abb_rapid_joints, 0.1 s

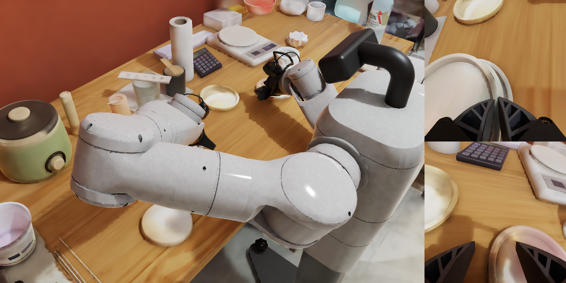R joints 85 94 -69 -124 -46 56 40, 447 -362 38, 76 -27 -59, -12 -95 27, 45. L joints 159 52 -141 -113 -77 22 -1, 430 -10 63, 34 -54 -77, -94 -20 -27, 11. Camera -131 570 810, 47 -55 -69, -75 -66 1
T_ROB_R: MoveAbsJ [85.2,93.9,-68.9,-124.1,-46.3,56.1,40.3], vmax, fine, tool0;
T_ROB_R: g_MoveTo 44.8;
T_ROB_L: MoveAbsJ [159.3,51.7,-141.3,-113.1,-76.7,22.3,-0.9], vmax, fine, tool0;
T_ROB_L: g_MoveTo 10.5;

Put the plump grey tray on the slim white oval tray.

T_ROB_R: g_MoveTo 44.5;
T_ROB_L: MoveAbsJ [158.4,52.6,-139.6,-113.1,-76.9,21.2,-0.4], vmax, fine, tool0;
T_ROB_L: g_MoveTo 0.0;
